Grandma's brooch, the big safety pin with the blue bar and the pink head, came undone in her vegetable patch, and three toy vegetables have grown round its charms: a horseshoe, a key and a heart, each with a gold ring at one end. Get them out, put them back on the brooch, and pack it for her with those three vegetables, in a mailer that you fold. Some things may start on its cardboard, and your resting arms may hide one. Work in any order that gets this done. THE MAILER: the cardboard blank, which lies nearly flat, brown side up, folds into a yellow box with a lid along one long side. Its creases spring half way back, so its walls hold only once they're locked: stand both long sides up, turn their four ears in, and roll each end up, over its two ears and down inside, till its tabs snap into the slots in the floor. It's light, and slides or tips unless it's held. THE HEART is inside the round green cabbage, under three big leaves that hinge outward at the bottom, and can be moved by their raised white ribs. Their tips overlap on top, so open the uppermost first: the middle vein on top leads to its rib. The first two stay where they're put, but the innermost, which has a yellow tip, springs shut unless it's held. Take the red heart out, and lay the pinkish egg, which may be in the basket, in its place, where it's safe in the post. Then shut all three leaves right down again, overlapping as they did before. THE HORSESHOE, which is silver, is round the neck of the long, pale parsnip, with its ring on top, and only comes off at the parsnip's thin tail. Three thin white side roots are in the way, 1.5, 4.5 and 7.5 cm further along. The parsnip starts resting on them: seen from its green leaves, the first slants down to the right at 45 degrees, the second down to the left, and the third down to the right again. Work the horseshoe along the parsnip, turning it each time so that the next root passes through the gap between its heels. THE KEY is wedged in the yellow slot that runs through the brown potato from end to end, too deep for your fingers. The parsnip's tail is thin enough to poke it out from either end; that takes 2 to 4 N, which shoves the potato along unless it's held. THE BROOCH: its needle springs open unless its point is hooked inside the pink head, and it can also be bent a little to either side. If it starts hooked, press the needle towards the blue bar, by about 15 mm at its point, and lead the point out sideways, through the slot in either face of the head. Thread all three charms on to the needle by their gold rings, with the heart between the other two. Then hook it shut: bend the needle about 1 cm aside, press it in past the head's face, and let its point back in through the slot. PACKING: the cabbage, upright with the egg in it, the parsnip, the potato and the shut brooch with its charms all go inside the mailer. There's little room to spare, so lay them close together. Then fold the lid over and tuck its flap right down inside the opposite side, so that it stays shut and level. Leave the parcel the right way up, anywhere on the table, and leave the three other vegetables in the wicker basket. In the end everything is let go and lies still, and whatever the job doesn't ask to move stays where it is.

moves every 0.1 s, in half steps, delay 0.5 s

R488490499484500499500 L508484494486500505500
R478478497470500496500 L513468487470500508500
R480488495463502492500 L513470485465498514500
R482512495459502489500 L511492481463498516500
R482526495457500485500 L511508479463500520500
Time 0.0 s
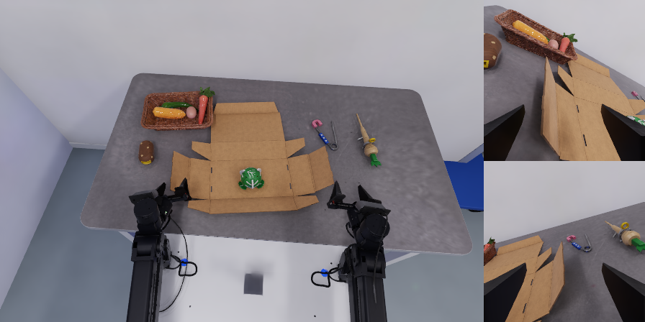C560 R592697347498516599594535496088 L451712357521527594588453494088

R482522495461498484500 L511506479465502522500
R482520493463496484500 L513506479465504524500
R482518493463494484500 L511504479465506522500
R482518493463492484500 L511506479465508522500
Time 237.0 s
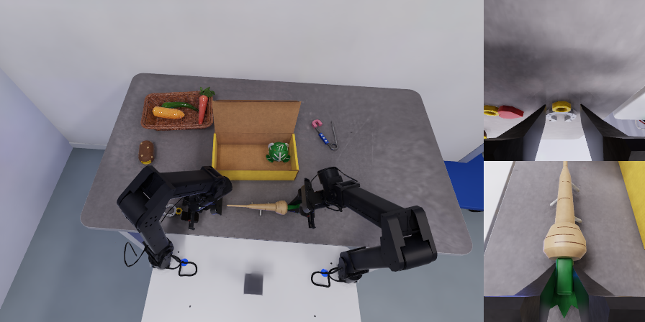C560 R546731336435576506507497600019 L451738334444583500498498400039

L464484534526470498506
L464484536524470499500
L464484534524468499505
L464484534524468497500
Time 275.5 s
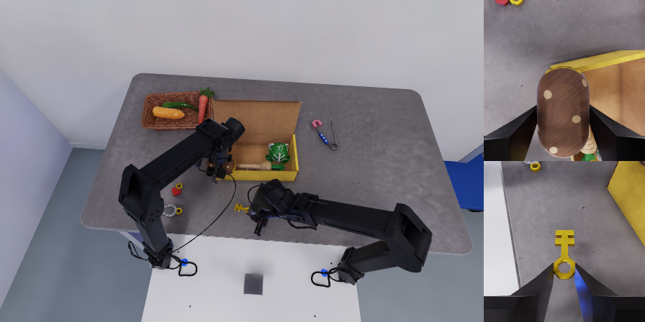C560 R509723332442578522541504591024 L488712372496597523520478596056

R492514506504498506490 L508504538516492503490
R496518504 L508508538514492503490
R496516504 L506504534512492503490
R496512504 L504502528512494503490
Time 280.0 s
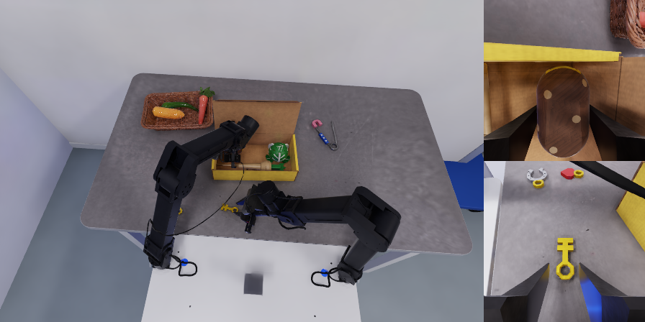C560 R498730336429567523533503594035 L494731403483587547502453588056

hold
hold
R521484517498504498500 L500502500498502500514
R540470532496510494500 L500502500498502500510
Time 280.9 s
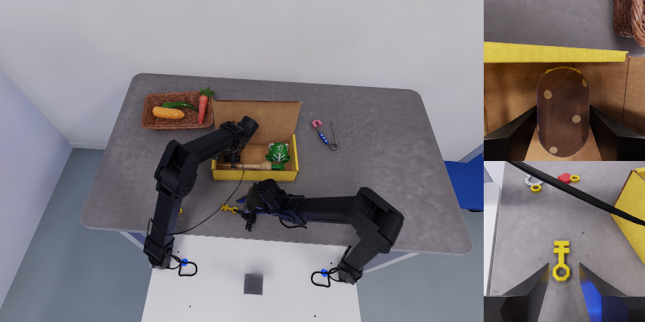C560 R500727339429566525535502594035 L494733403483587546503454589061

R575466541485516489500 L494424460494506504500
R566476534485516491500 L488458463491514509500
R560482530486514493500 L488480463489520511500
R560486534488514495500 L492488464489524509495
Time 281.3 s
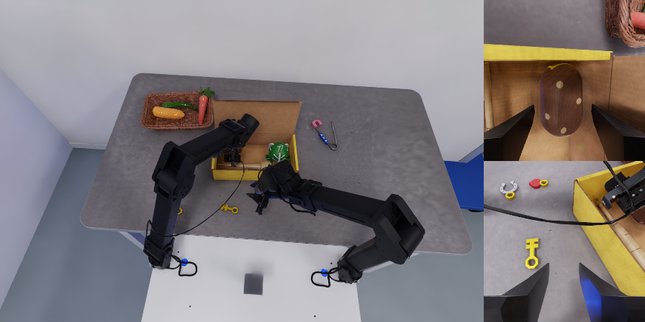C560 R512717350435570530546505588035 L494726402484587547503453588065

R561494538488514497500 L492496466489526509495
R560502536488516497500 L490502469487528509500
R561504538490516497496 L490502469487528509500
R561504538490514497500 L488500469488528507500
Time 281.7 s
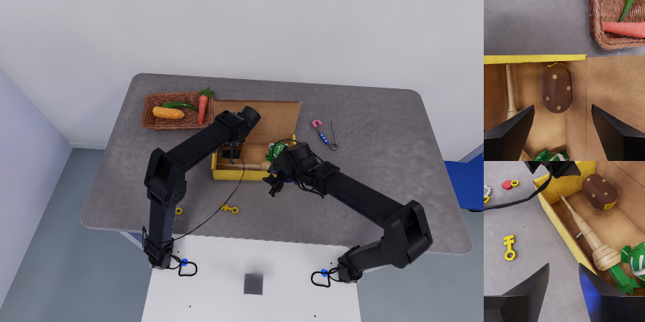C560 R526709361444576533558508581035 L493712396485587547508454588065

R561504538490514497500 L488500469488526507500
R561504538490514497500 L490500471488526507494
R559504540490514497500 L490502469489528509494
R559504538492514497500 L490502469491528509500
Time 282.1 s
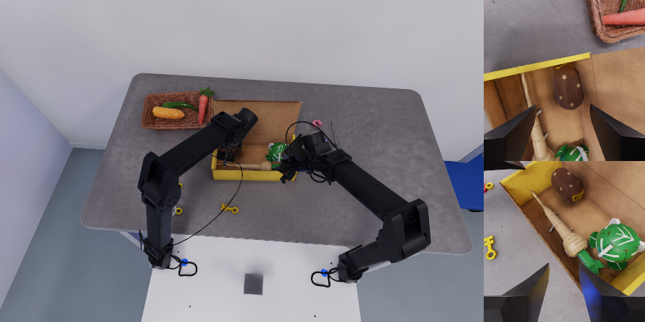C560 R538707370450579535568510573034 L492711391487589544524460588062

R559506538492514497500 L488500469490528507500
R561510540494514496500 L490500469490528505500
R563512540494514496500 L490500469490528505500
R561518538494512494500 L490500471490528507494
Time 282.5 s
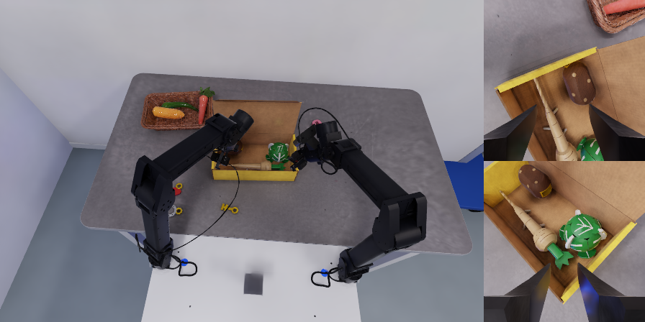C560 R550707379456582537576511564032 L491710386490591540540467585058

R561524540496512492500 L490500471490528507494
R561530538496512492500 L488500469490528507500
R561532538496510494500 L488500469490528505500
R559532540498510494500 L488500469490528505500
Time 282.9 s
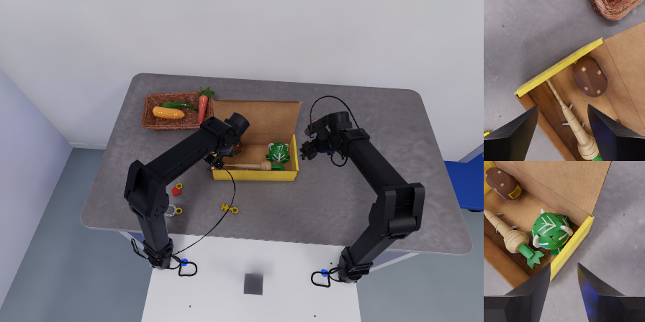C560 R563708389463584539583512554032 L489710380494593536557473577056

R557534541498510492500 L490500469492528504500
R557534543500508492500 L490498469492528502495
R559534542500508492500 L490498471492528502495
R559536540500508492500 L490500471492528502500
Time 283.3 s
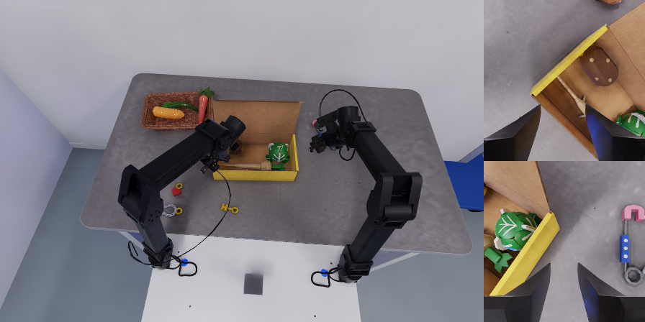C560 R573712397469586540588509548032 L487710376496594533569479569051

R536524524500506494500 L495500478494520502500
R523528523 L495500480494518502500
R518532527500500496500 L493500478494518502500
R522540525498502496500 L493500478494518500500
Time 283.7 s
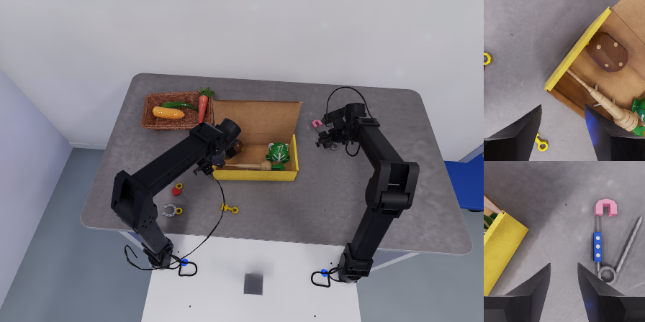C560 R584718405476587542591505541032 L485710370499596529581484557048

R519534519498502496500 L495500482496514500500
R515526517500500496500 L495500484496512500500
R511520513 L497500486498510500500
R506514506 L497500484496512500500
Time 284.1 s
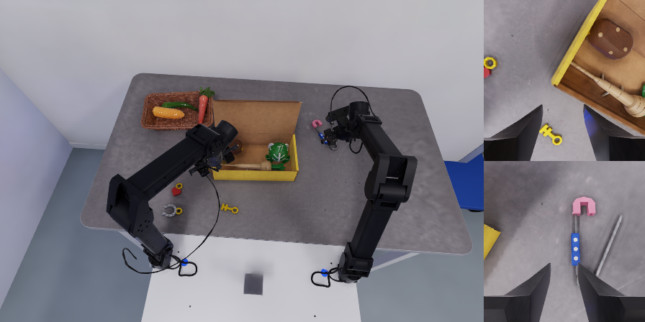C560 R591722411480588543592502538032 L484710367501597526588487546046

R504508502 L495500482496514500500
R504508500 L495498480496516500500
R502508498 L495498480496516500500
R502508498 L495498480496516500500
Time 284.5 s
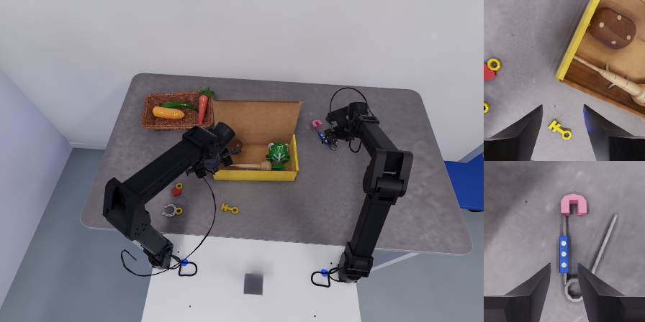C560 R594727415483588544593500537032 L483710364502597524592488538046

R502508498 L495500484496512500500
R502510498 L497500490498506498500
R502508498 L500500494
R502508498
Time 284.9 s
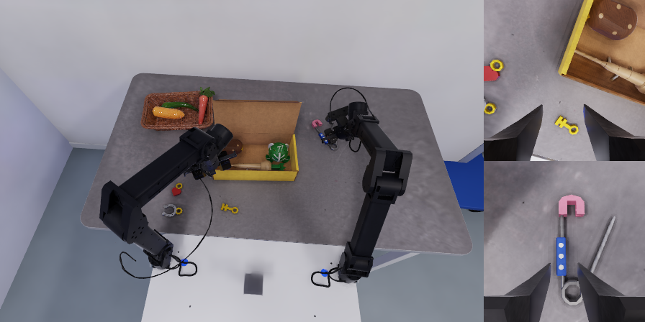C560 R594728416483588544593499538032 L483710361503597523595490531046

R502508498
R502508498
R502508498
R502508498
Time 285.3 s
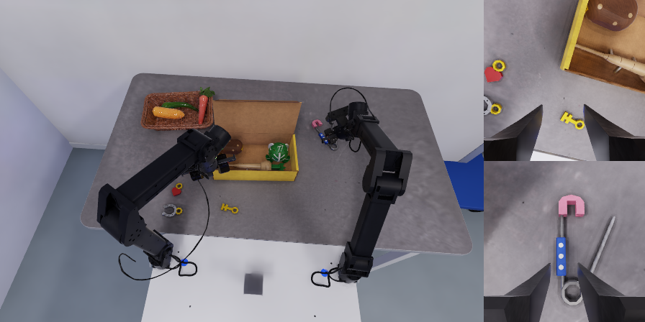C560 R594728416483588544593499538032 L482710359504598521596490525046

R500504498
hold
hold
hold
hold
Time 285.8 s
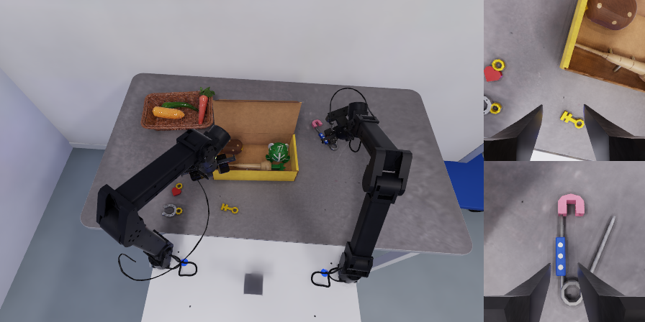C560 R594728416483588544593499538032 L482709359505598521596490525046

hold
R495514508
R489524515
R489522513
R489516513
R493514514
R493516512
R495514510500502500500
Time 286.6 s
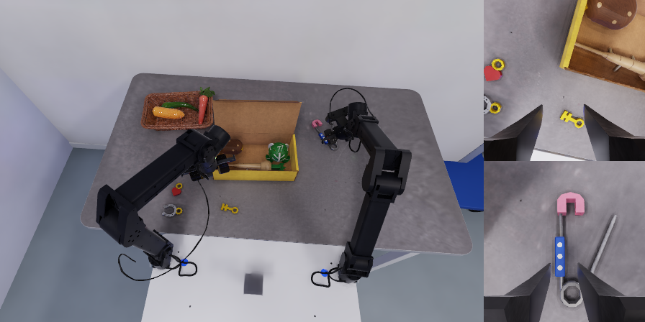C560 R594730416483589543593499538032 L482709359505598521596490525046

R495510510
R495512508500500502500
R494514506
R494510504
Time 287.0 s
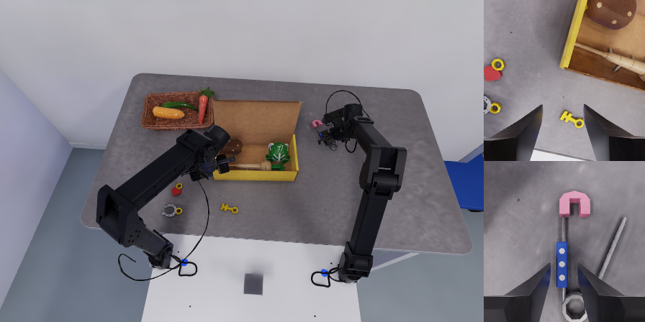C560 R592734418483589542592499539032 L482709359505598521596490525046

R494504504500500502469
R494502502500500502469
R494502500500502502483
R496502500498502500487
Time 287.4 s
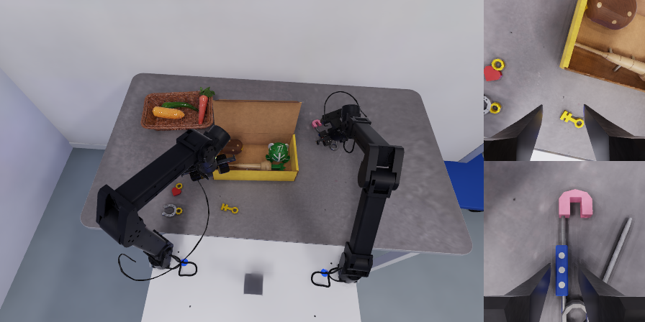C560 R592737419483589542592500538032 L482709359505598521596490525046

R496502500498500500487
R496504498498500500487
R496504498
R496504498
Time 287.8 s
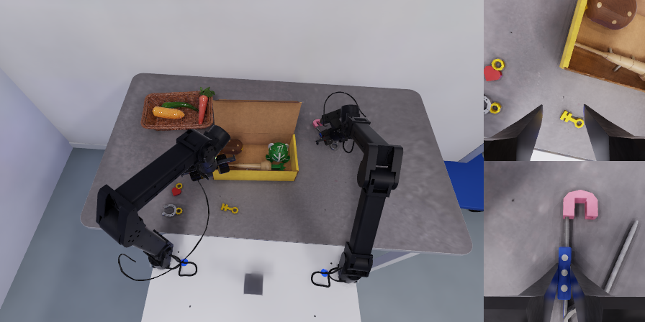C560 R592737420482589542592500538014 L482709359505598521596490525046

R496504498
R496504498
R496504498
R496504498
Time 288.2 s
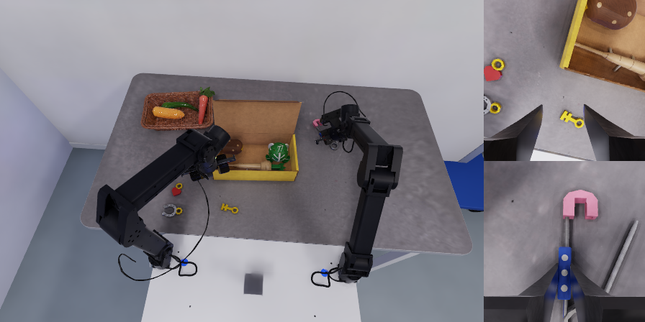C560 R591737420483589542592500538014 L482709359505598521596490525046

R496502498
R498502498
R498502498
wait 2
R498502498
hold
R495474490500498504490 L502504498498510502500
R495444482499496508490 L504508496498520504500
R493420478499494512490 L503510492498528504500
R492418466503492518490 L503510492498530502500
R487434449503490520490 L505508492498530502500
R482446439501488522490 L506506494498530502500
R488462463503490514490 L504504496498522502500
R488460463503492516490 L504506494498522502500
R485458449501492518490 L504508494498524502500
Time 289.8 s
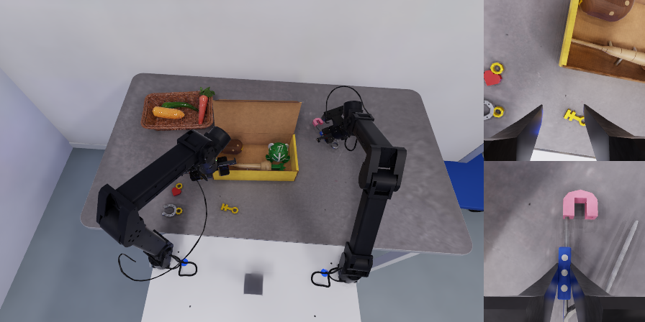C560 R590729416477589539592506539014 L482711358506598519599491514046

R482448437501490524490 L505508492498528502500
R488458461503492516490 L504506496500520502500
R483464459501492516490 L504506494500522500500
R479462447501492520490 L506506494498526500500
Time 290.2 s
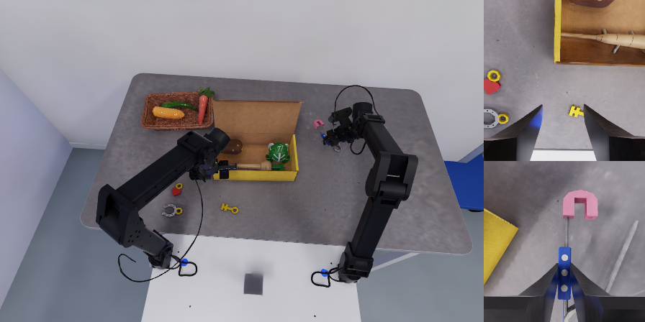C560 R587722407466587536588517544014 L483712357508598517600492499046

R474454434502490526490 L506506494498528500500
R483464459503494518490 L504506496500520500500
R475474459503492516490 L504506496500520500500
R467478448503490518490 L506506494500524500500
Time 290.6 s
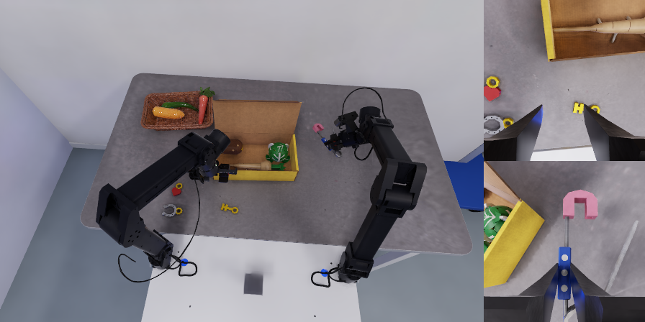C560 R585716397455583533584527546014 L483713355508599515599494486046

R458474436503486524490 L505506492498528500500
R469476460505490516490 L506504494500522500500
R467482460505490516490 L506506494500522500500
R459486450507488518490 L506508494500524500500
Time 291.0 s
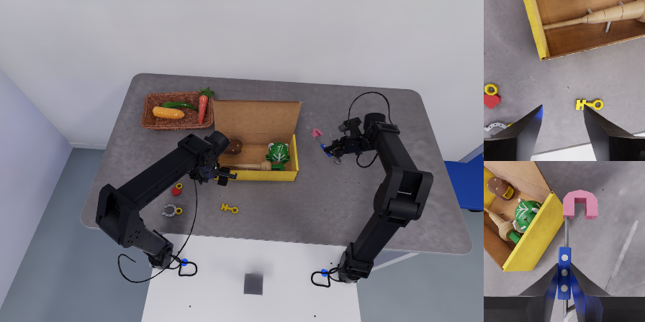C560 R581711387445578529579538549014 L484714354510599513596494473046

R450484439507484524490 L507508492498528500500
R468482464509490517490 L506504494500522500500
R466482464509490515490 L506504494500522500500
R457484453509486517490 L506506494500526500500
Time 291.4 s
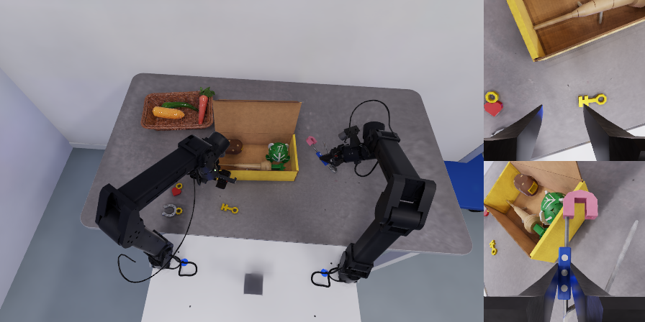C560 R575709377435572525572546552014 L484716353511599512592495460046

R448484441509482523490 L507508492498530498500
R468484462509488517490 L508506494498520498500
R464486464515486515490 L508506494500522498500
R453488457521482517490 L507508492500528498500
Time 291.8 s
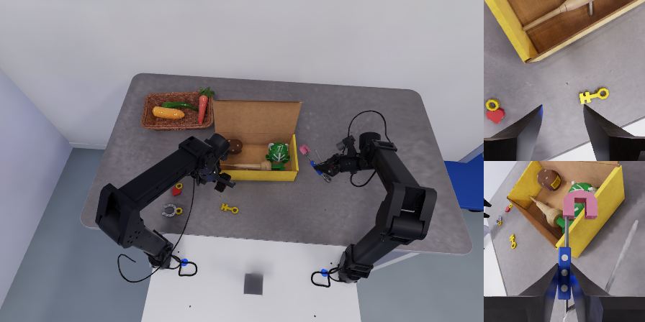C560 R568709367427565520563554556014 L484717352511599510585495448046

R451488457521482519490 L507508490500530498500
R454488465527480518490 L509508489500534498500
R450490467535476516490 L509510489500540498500
R450490469541476515490 L509512487500544496495
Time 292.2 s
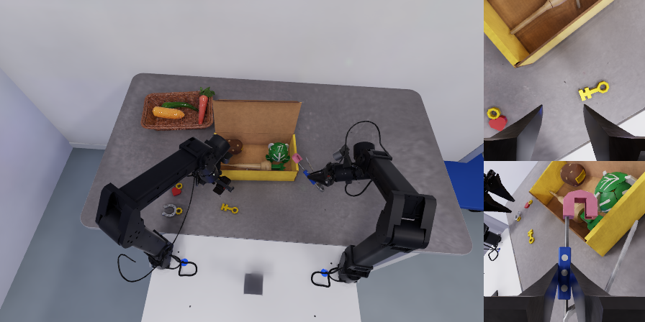C560 R561708358420558515553558561014 L485718350513599508578495437046

R456490475543476515490 L509512485500546496495
R461488480543478513490 L511512485500546496500
R463490480545478513490 L511510487502546494500
R465488482545478513490 L511512487502546494500
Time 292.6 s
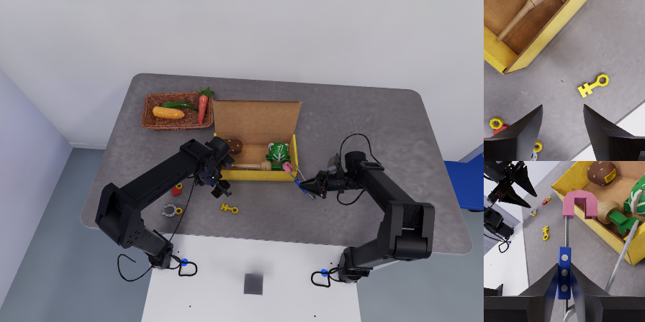C560 R552709349413549510540556573014 L485720349514599506565495424046

R467488484545480513490 L511510485502546494500
R467488484547480513490 L511510485500546494500
R469488484547482513490 L511512485500546492500
R471488484547482513490 L511514485501546492500
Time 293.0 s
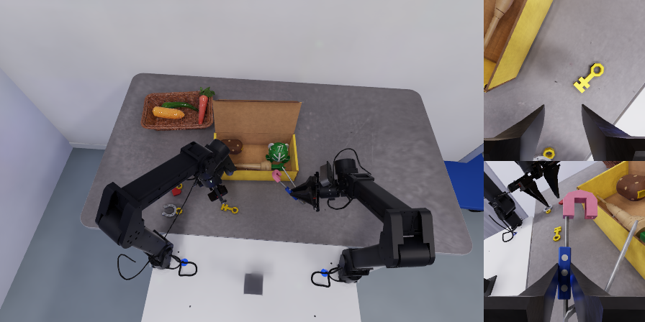C560 R544710343409541507525541588014 L486722346516599502543495410042

R471488484547482513490 L511514487501546492500
R473488486547482513490 L511512487501544492500
R475488488543484511490 L511512487501540492500
R483488491533490510490 L509510489500530494500
